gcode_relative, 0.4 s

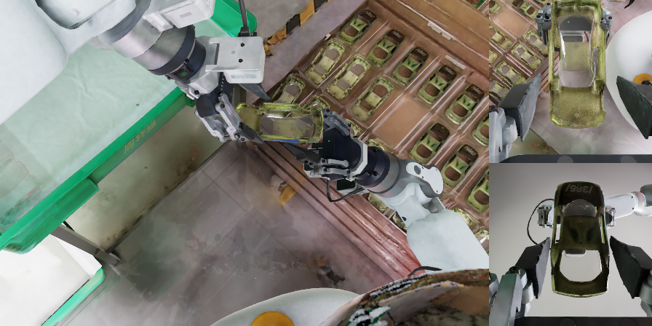R 369 -100 640, 33 69 65, -91 42 0, 53. L 387 -60 665, -25 -52 -82, -91 42 1, 66. Camera 136 52 1213, 33 -12 -94, -33 -94 0

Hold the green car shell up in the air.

T1 G91 G1 X0.0 Y0.0 Z0.0 A0.0 B0.0 C0.0 S11.8
T2 G91 G1 X-1.0 Y-3.1 Z-8.9 A0.0 B0.0 C0.0 S66.5
